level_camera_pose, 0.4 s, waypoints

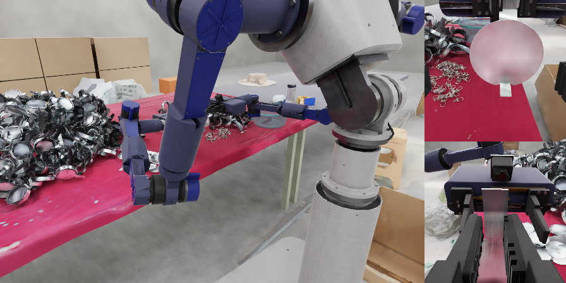R -19 290 1048, -74 3 -67, -67 0 74, 11. L -70 323 1014, 72 12 68, 68 -1 -73, 67. Camera 483, 0 38 93, 100 1 0
R495573512426503433433500574011 L482581504572512568568499427067

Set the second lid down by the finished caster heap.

R508573524426503433433499574000 L477581507548546575587486453066
